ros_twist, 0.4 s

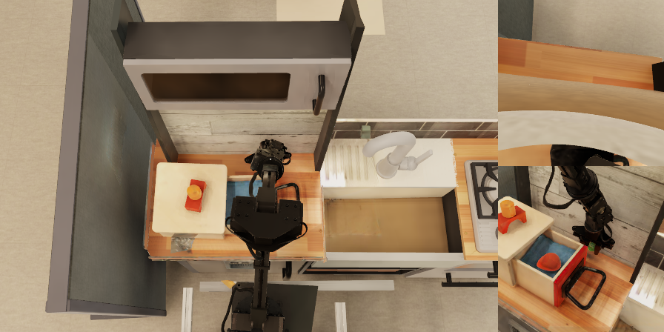R 355 -13 37, 30 6 -95, 14 -99 -2, 21. Camera 1 -1 1062, 31 3 -95, 2 -100 -2

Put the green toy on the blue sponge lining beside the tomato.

twist: {linear: {x: -0.002, y: 0.000, z: 0.000}, angular: {x: 0.00, y: 0.01, z: 0.00}}
gripper: {position: 0.000}
